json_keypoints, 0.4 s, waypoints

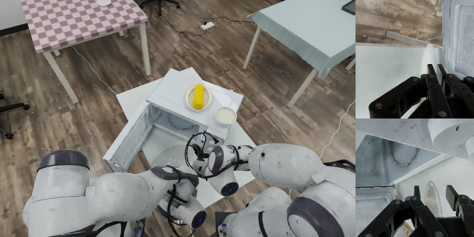R 337 -62 149, 74 31 -60, -41 -50 -76, 43. L 196 105 118, 61 47 -64, 41 50 76, 9. Camera -135 28 1129, 56 1 -83, 4 -100 2
{"right": {"points": [248.5, -99.0, 220.7, 350.2, -46.4, 173.0, 324.6, -78.2, 125.0]}, "left": {"points": [122.9, 48.4, 194.8, 202.1, 111.9, 129.2, 190.1, 97.4, 107.1]}}

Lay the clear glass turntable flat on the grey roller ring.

{"right": {"points": [233.3, -72.3, 210.5, 335.4, -20.4, 162.7, 309.3, -52.2, 114.6]}, "left": {"points": [122.9, 48.4, 194.9, 200.3, 109.7, 126.0, 191.9, 99.6, 110.5]}}
